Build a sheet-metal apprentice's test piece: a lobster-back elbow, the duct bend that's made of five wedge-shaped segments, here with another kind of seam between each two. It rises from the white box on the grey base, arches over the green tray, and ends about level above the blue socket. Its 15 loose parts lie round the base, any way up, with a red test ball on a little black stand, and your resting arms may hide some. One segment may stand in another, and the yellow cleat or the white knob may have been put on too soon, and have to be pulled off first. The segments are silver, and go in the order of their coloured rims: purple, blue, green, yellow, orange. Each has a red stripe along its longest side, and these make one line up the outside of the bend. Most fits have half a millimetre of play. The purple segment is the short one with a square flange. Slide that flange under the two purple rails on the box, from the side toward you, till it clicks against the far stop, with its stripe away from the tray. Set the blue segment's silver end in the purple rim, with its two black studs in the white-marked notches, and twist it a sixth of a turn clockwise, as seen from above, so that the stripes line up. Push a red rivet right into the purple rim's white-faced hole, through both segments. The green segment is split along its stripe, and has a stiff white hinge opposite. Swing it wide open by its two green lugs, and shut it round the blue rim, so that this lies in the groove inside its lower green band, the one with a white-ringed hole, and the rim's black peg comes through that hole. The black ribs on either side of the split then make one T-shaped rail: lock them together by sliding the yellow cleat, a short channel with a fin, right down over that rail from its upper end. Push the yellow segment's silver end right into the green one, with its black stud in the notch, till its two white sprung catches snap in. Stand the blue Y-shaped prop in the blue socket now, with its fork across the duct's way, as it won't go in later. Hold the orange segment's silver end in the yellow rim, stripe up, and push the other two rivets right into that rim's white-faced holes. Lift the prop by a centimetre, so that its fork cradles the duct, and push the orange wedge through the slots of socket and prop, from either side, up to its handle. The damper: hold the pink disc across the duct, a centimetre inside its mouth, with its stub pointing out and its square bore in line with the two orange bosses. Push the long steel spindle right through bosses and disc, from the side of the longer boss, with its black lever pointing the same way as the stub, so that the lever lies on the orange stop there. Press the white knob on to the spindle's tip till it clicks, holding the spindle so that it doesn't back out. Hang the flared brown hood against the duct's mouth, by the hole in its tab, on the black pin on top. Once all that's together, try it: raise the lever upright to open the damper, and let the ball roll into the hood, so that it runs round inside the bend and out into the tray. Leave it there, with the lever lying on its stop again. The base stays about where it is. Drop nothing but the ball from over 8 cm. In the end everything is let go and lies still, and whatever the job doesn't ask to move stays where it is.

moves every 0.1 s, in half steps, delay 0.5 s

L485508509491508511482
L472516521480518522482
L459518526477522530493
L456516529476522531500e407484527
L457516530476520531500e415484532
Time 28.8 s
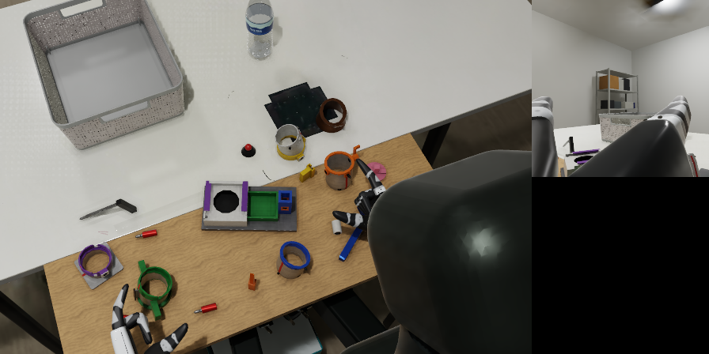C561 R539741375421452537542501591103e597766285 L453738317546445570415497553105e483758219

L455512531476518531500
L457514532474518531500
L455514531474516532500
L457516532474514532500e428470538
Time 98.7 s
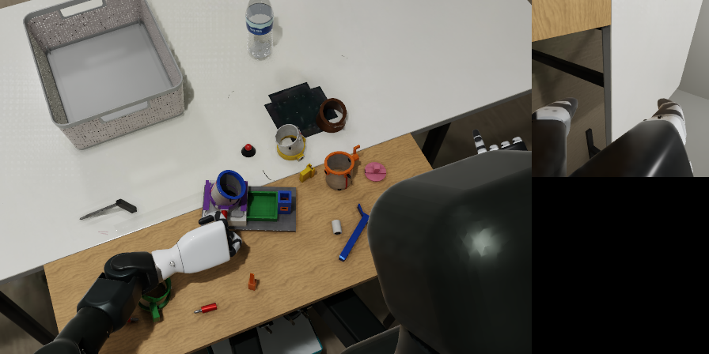C561 R607745397486559580476420555073e635753295 L480764360536575556591458498017e426716281

R432492476487486521500 L463484489503474486500
R429490477490484520500 L464486487503476486500e500524446
R431490478488484519500 L463488485502476486500e504528443
R430492476486484518500 L459490483502474486500
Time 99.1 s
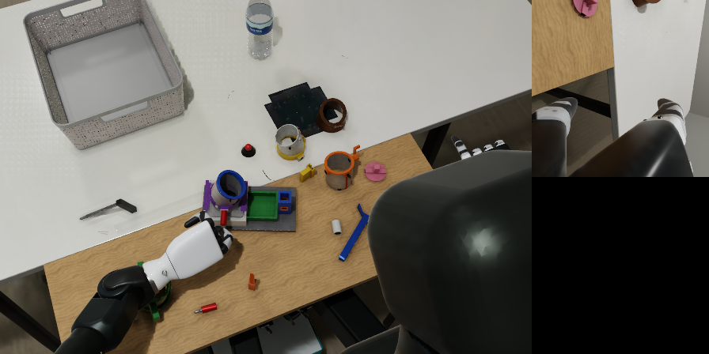C561 R595744392471563572482422560073e633754298 L476760359535568564585448509017e424718273

R430490476489486517500 L459494483501474487500
R428490475489484517500 L457492484501474487500
R424492473486482518500 L456490482499474487500e509524445
R427492477487482516500 L454492481501474487500e515530443
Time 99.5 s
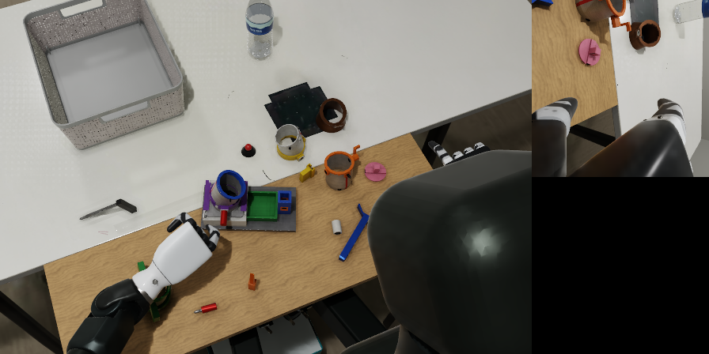C561 R582743388456564563485426565073e629756301 L469755358530562572577440520017e423721265

R426494476487482516500 L453496478501474487500
R424494473487482516500 L453500477498474488500
R424496473485482515500 L453498477498474488500
R424496473486482514500 L449494477498472488500e522528446
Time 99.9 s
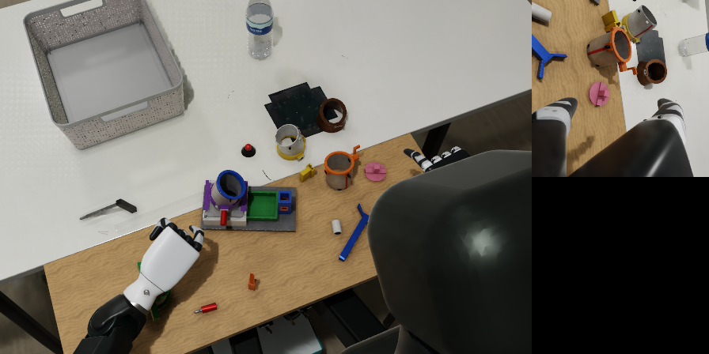C561 R568742382442564550486432572073e623758306 L460752356522559578566432532017e424724256

R423496473487480512500 L448498474498472488500e529536445
R423498473487480512500 L449500471499472487500
R424500475487482512500 L452506469496474488500
R424500473485482511500 L449502471497474490500
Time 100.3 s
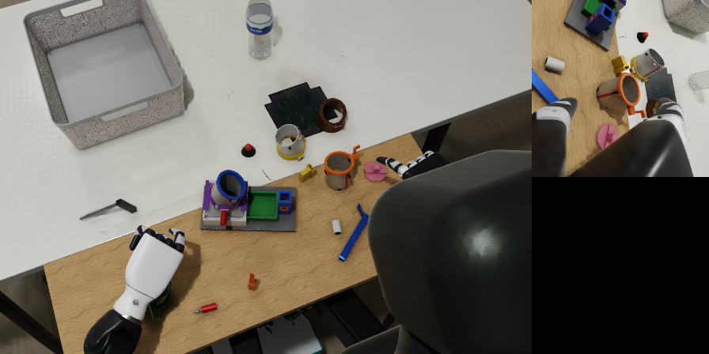C561 R554742377430562536484437576073e617759310 L451750353513557581554427542017e426728247

R423502473485480509500 L448500470497472490500e533530457
R423500473486480507500 L447502465497472490500e541536454
R423502473486480507500 L449506462498472488500
R423500471486480507500 L452512463496474490500
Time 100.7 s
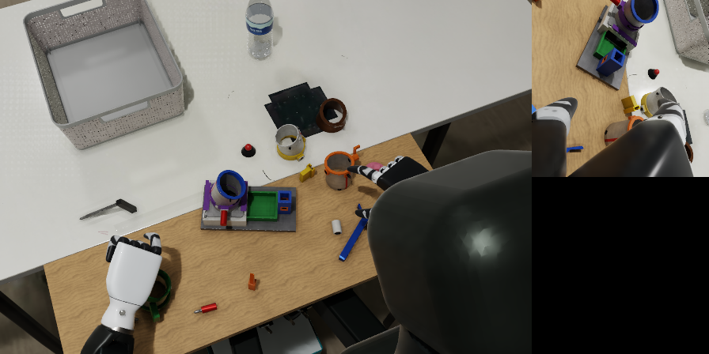C561 R541742372422559522478442579073e609760314 L441749349502557582540424552017e429732239

R425502471487480505500e463494522 L449506462495472491500e533524466
R423502471487480505500e464492524 L447504461497472492500e542530467
R426504474488482504500 L452506459497472490500
R426504476490482503500 L451510456496472490500
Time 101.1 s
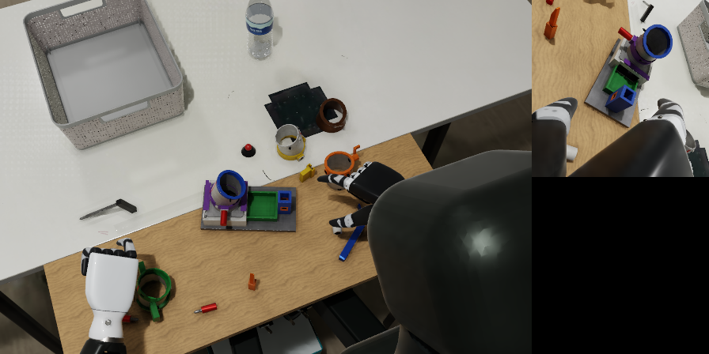C561 R529743368418557508471448580073e602760317 L432748344491557581528423557017e433735233

R423502473490482503500 L451506456497472492500e537524474
R422502470490482503500 L449506455497472492500e543530479
R422502470490480503500 L454510453497472490500
R422504468491480501500e455484525 L454510449495472491500
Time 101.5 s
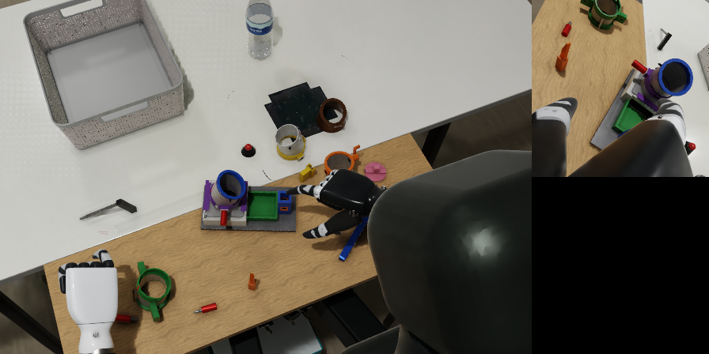C561 R513745362417555490461456581073e593759321 L421749337479561577510423563017e439739226

R423504471491482501500e457482526 L454508449494474493500
R424504473492482499500 L454508449495472496500e541526489
R424506473493484497500 L455508447495472496500e550532495
R423504471494482498500 L459512447497472490500
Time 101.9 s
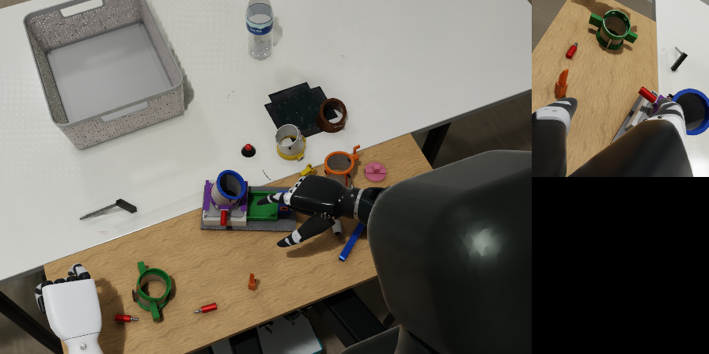C561 R500747357419554477452462579073e585758324 L411750329469564570494425566017e444742223

R422506468494482498500 L458514444497472492500
R422508468493484497500 L456512443495472496500
R423508466493484497500 L459512442495472496500e536522502
R423510466495484496500e450464523 L476508464497484497500e536524508
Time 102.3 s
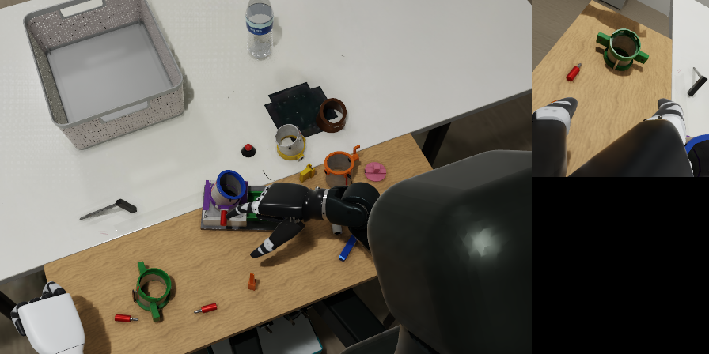C561 R488749353422553466444467576073e578755327 L402750320459566562482427566017e448744220

R425512467498484495500e451460525 L495506487501492498500
R434514475499486493500 L502502496
R454506485499490497500
R462506482498494499500
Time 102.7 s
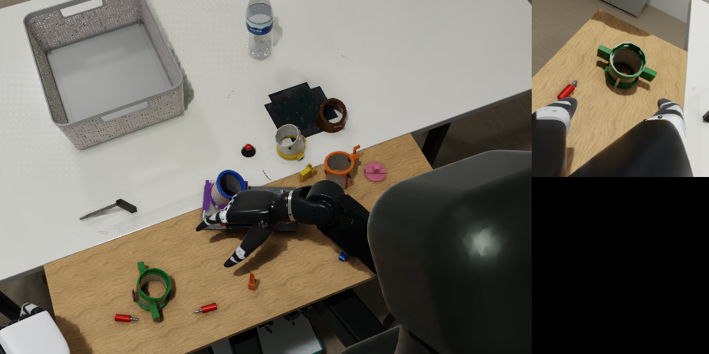C561 R474752348428553456436472571073e567751330 L394752310451570552467430563017e454747219

R466512482498496499500
R469516481499494497500e482482508 Le510508508
R475512483e487482512 Le511510509
R481508492
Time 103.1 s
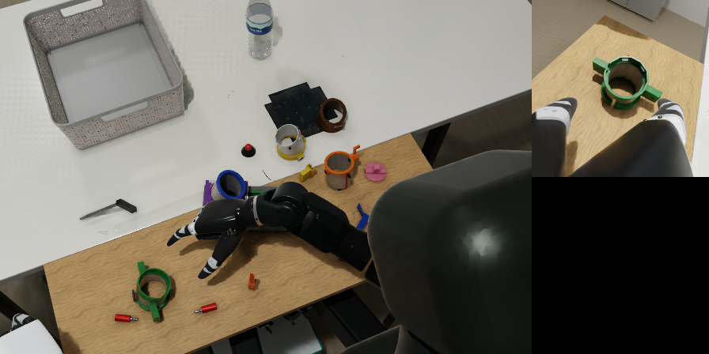C561 R462756344434555448429477566073e559745333 L392753307449571549464431562017e458750220

R484506496
R487508490501498498500
R486506488
R485506489500496500500e493484512
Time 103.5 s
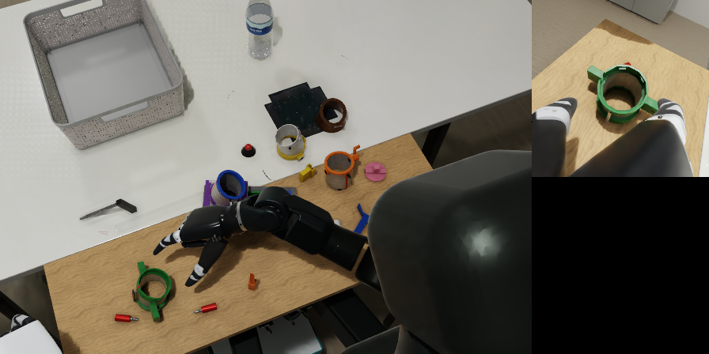C561 R455759340437555445426478564073e554742333 L392754307449571549463431562017e459751220

R487506490e494484515
R495504502
R500500506
hold
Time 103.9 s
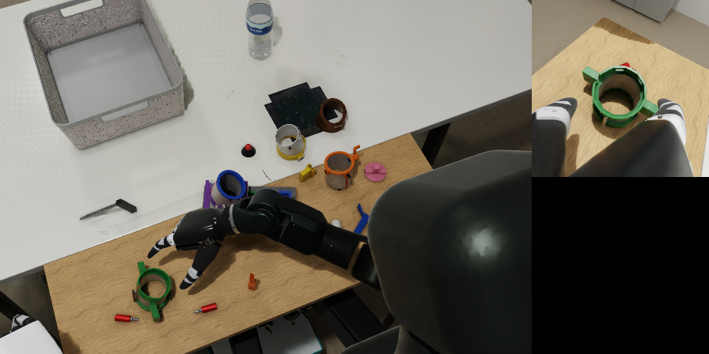C561 R453760339437555445426479564073e552740334 L392753307449571549463431562017e459751221

hold
hold
R496510494
R491518490
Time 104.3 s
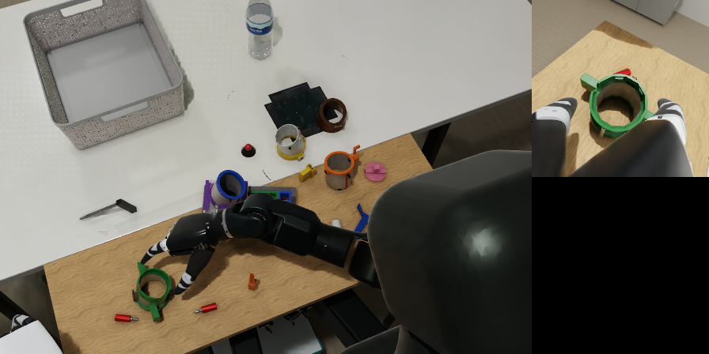C561 R451760338438555444425479562073e551738335 L392753307449571549463431562017e459751221

R488522487
R492514488498498499500
R493510486e496492505
R491510490e497490507
R493512495
R493512497503500499500
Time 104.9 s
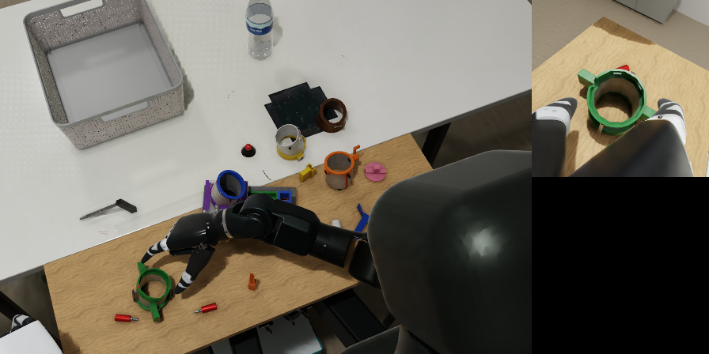C561 R450762338437555445425478563073e550738335 L392753307449571549463431562017e459751221

R492512493
R494508493
R495502491
R498500495e498494506
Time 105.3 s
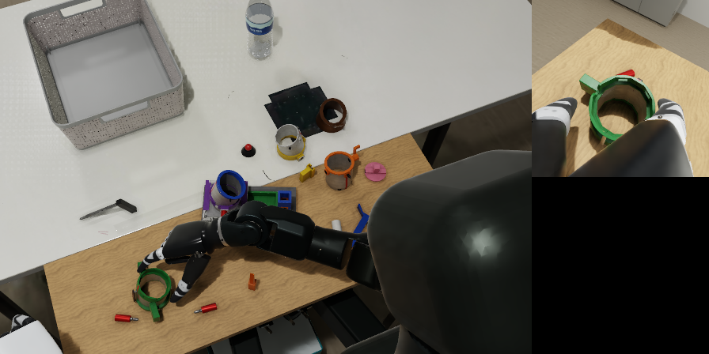C561 R448765335438554443424479562073e549738334 L392753307449571549463431562017e459751221

Re500494506
hold
R500500504
hold
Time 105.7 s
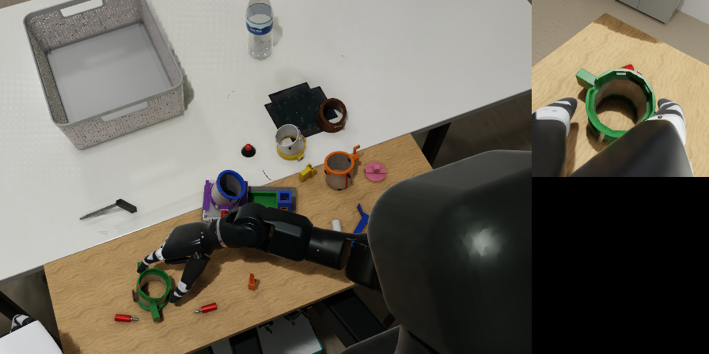C561 R448767335438555444424479562073e549737334 L392753307449571549463431562017e459751221

R499498502498500499460
R499500502500500500460
R499500502500500500460
R501502498500498500460
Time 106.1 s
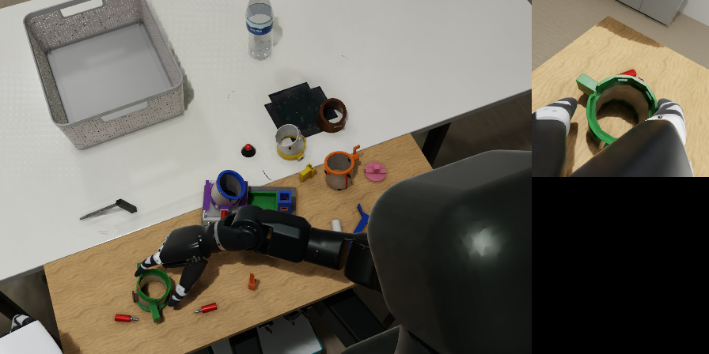C561 R447767333439555443424478561073e548737334 L392753307449571549463431562017e459751221

R501502498500498500460
hold
hold
hold
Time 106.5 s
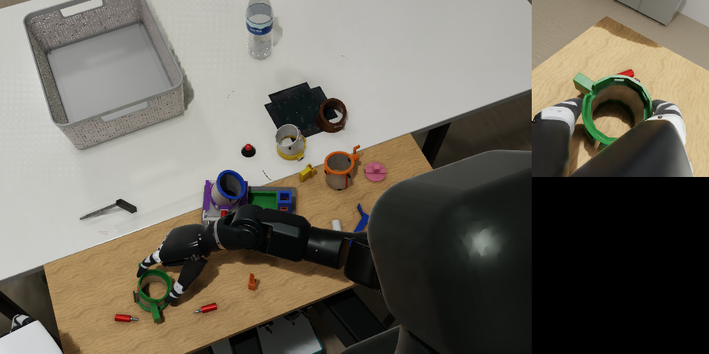C561 R447766334439555443424478561062e548736335 L392753307449571549463431562017e459751221

hold
R505472504 L500500500500500500517
R510444506500502500490 L500500500501500498517
R511426511 L500500500500500500511
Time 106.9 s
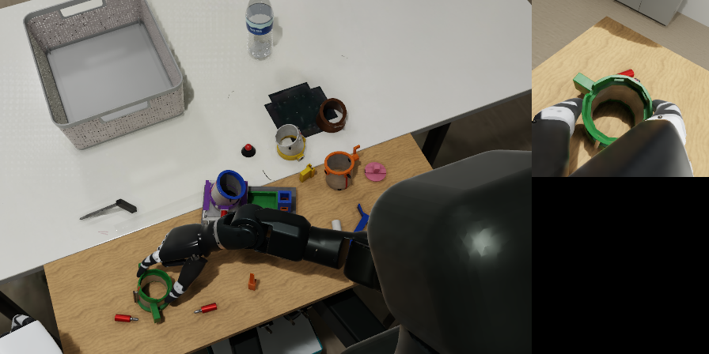C561 R447766334439555443424478561062e548736335 L392753307449571549463431562017e459751221

R525428523501506513490 L498500499500500500505
R542442535503510519490
R557456541502514520490
R564472544502514516490
R566468544501514518490
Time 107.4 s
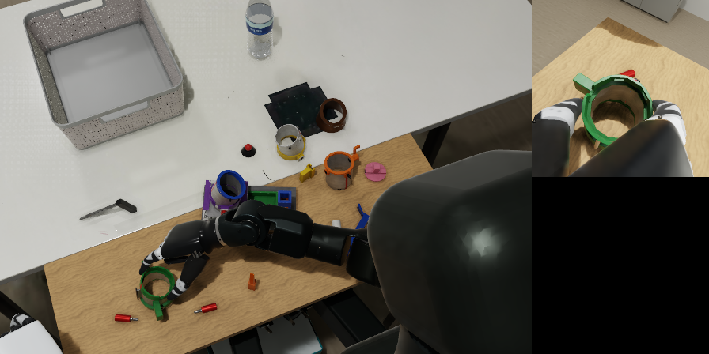C561 R449760335439556443424480562062e551737337 L392753307449571549463431562030e459751221

R563466546501514518490
R563466546502516516490
R564468544504516517490
R561466542503514519490
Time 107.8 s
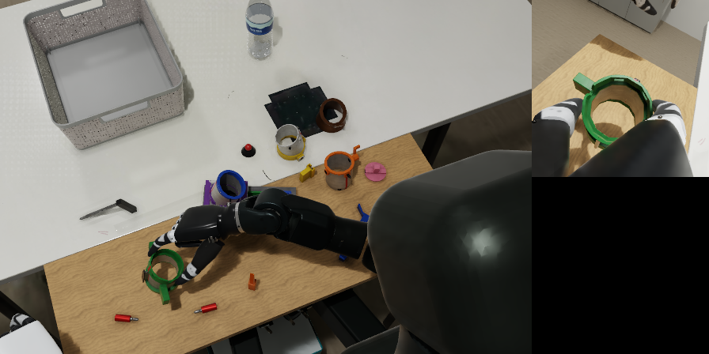C561 R455751339431550447429471565062e559739339 L392753307449571549463431562030e459751221

R562468543501514518490
R563464541501512518490e547526480
R563462537504512517490e544524477
R560466533504512517490
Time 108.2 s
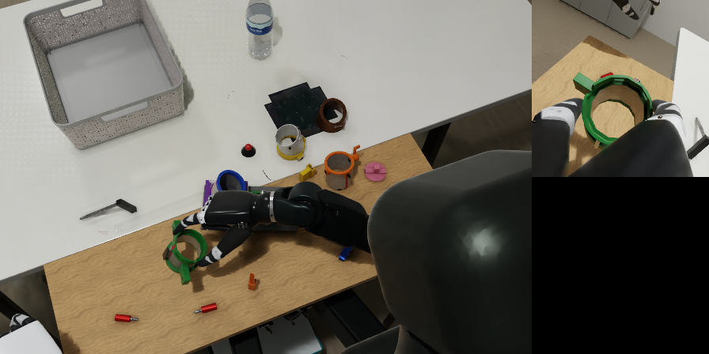C561 R468743348421542455440462570062e572745340 L392753307449571549463431562030e459751221

R561468531504512517490
R563466537504512517490
R563462537503512519490
R563462537503512519490
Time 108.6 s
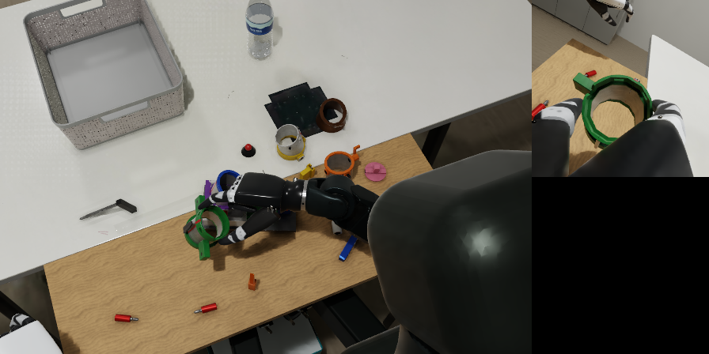C561 R479736357413532464452455575062e582749338 L392753307449571549463431562030e459751221

R561464536504512517490
R561464536504514517490
R561462536504514517490e531510482
R560462533505512519490
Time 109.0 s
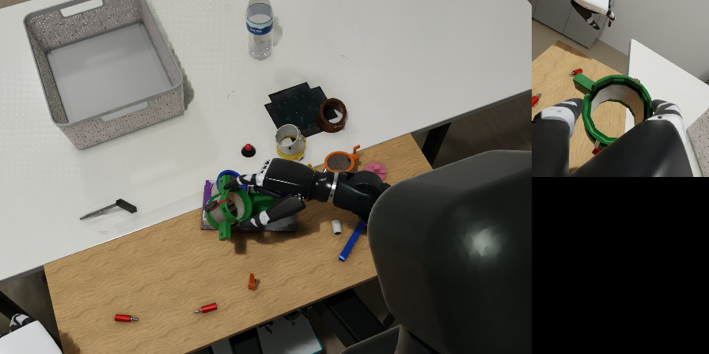C561 R489732362408525470461449577062e589751336 L392753307449571549463431562030e459751221

R558462532503510519490
R559464535504512517490
R560462538504514517490
R539476520504508510490 L527492513502510505500
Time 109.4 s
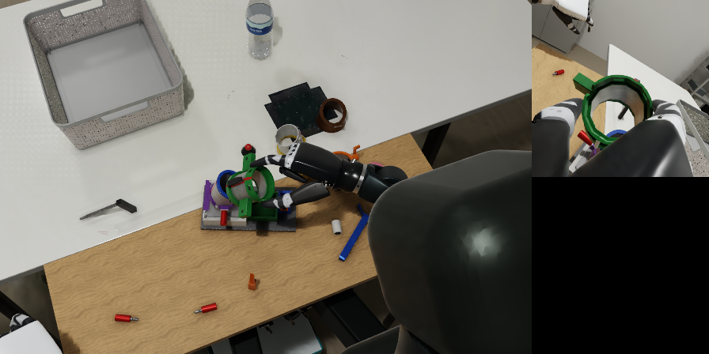C561 R501724371403514480475444579062e597752333 L392753307449571549463431562030e459751221

R516488504 L555486525506518511500
R504492495 L568482530508522512500e530510491
R502492496 L571490527507522509500
R502492496 L569486526508522512500
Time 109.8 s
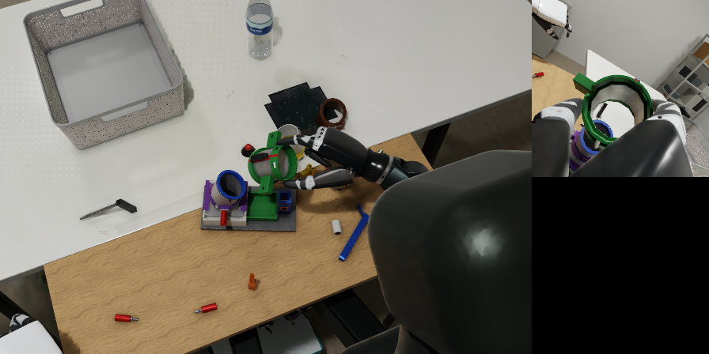C561 R510719377401505487487441580062e601753332 L392753307449571549463431562030e460751221

R502490496 L569486526507520514500
R502492496 L569488526508522512500
R501494498 L571486527508524512500
L566486525508520512500
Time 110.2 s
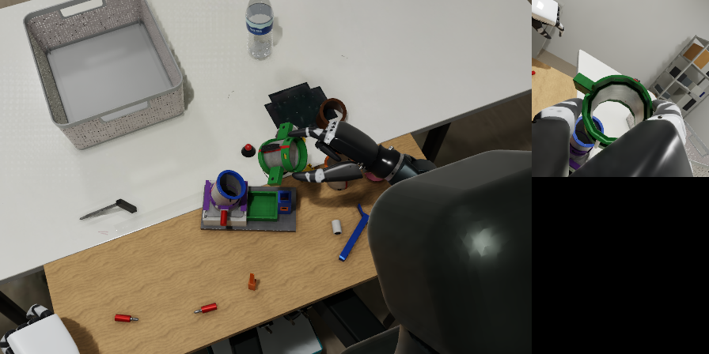C561 R514718379401503489490440579062e603753331 L402749312451564559477425562030e463752220

L565486527508520512500
L568486528508522512500
L563486526508522512500
L565484527508522512500
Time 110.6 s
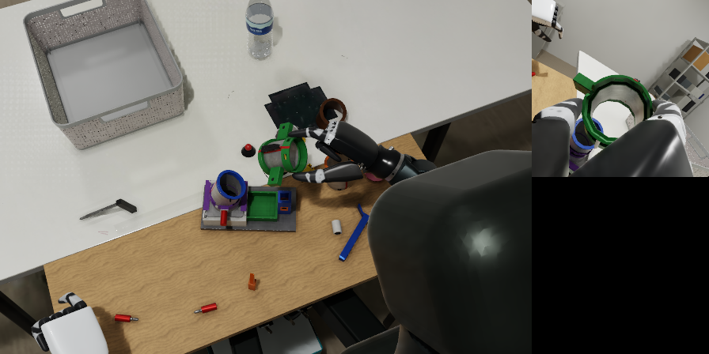C561 R514717378401502489490439579062e603753331 L414746317454557568491421560030e466753219

L567484527509524515500
L563484526510522513500
L560484527508522512500
L563480530510522513500
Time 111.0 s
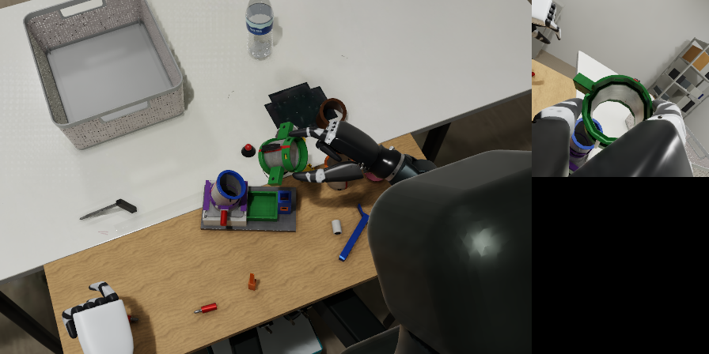C561 R514717378401502489490439579062e603753331 L428743323462548579509417555030e468754219

L558482528510522513500
L560482529510522513500
L563482530509524515500
L558482526508522512500
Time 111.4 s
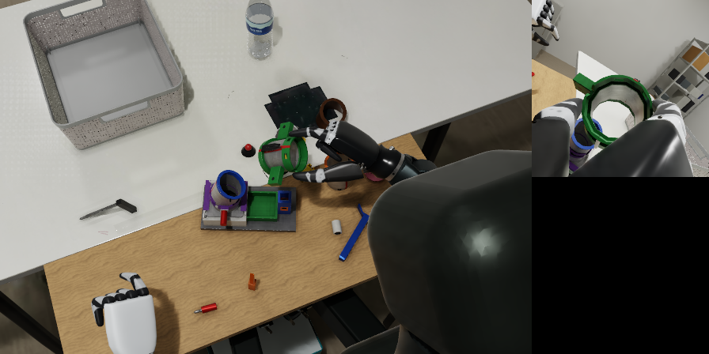C561 R514717378401502489490439579062e603753331 L440740328470541586524416548030e468755220

L558482528508522512500
L563482530509524515500
L558484528510522513500
L558482528510522513500
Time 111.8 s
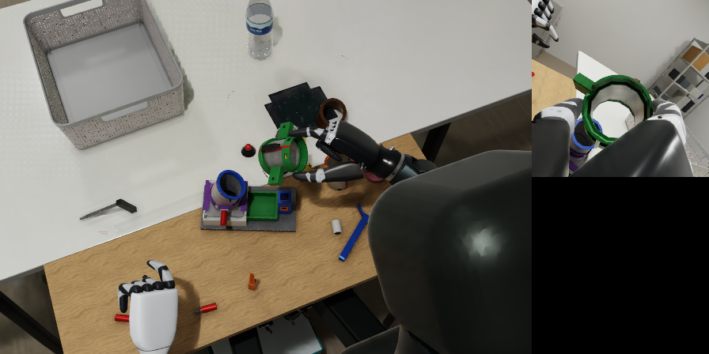C561 R514717378401502489490439579062e603753331 L450737332479534592537416539030e467755223

L563482530509524515500
L556482527509522515500
L556480527509522515500
L563482530509524515500
